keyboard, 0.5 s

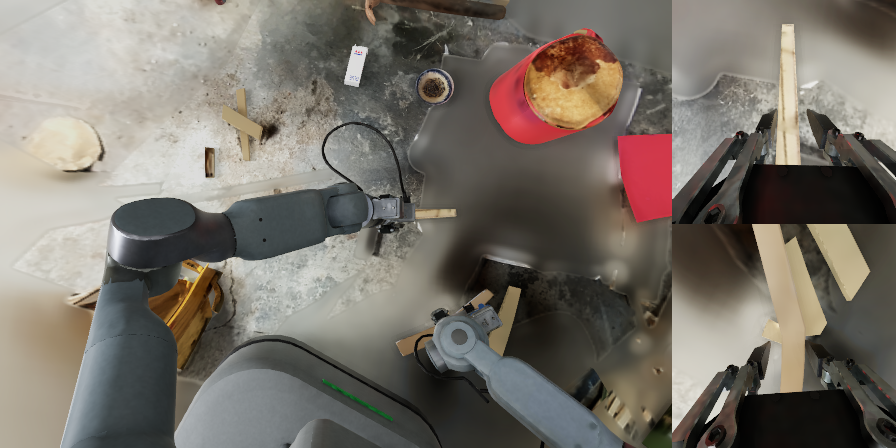R 270 977 -206, 17 98 -11, 46 -18 -87, 49. L 171 991 71, 53 85 1, 3 0 -100, 41. Camera 1011, 0 100 5, 100 0 0

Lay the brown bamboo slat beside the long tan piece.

R> a5 r44 w11 x42 L> a17 r37 w10 z11
